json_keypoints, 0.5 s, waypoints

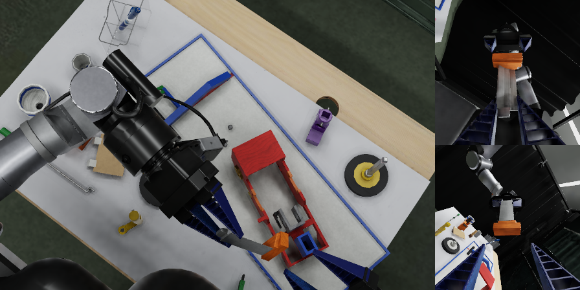R 260 -78 257, -2 97 26, 57 -20 80, 72. L 229 33 303, -12 -98 -16, 57 -20 80, 30. Camera 146 -2 1197, 19 14 -97, 59 -81 0
{"right": {"points": [262.6, -193.6, 225.9, 233.6, -68.5, 219.7, 286.3, -86.7, 293.4]}, "left": {"points": [243.5, 150.2, 322.5, 243.3, 27.6, 322.9, 214.9, 37.7, 283.2]}}

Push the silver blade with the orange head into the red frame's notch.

{"right": {"points": [259.3, -151.1, 236.1, 230.1, -26.1, 230.1, 282.5, -44.1, 303.4]}, "left": {"points": [243.3, 150.3, 322.5, 234.7, 30.7, 311.0, 223.2, 34.7, 295.0]}}
